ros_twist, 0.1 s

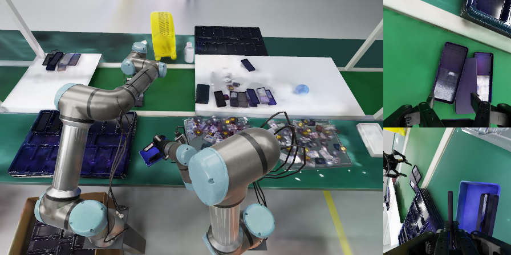R 365 117 118, 53 52 -67, -47 -48 -74, 8. L 795 287 48, -7 21 -97, -28 93 22, 67. Camera -161 -42 1039, 57 -2 -82, 1 -100 3

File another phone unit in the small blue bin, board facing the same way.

right_twist: {linear: {x: -0.002, y: -0.006, z: -0.001}, angular: {x: -0.26, y: 0.46, z: -0.25}}
right_gripper: {position: 0.000}
left_twist: {linear: {x: 0.000, y: 0.000, z: 0.000}, angular: {x: 0.01, y: 0.01, z: -0.02}}
left_gripper: {position: 0.067}
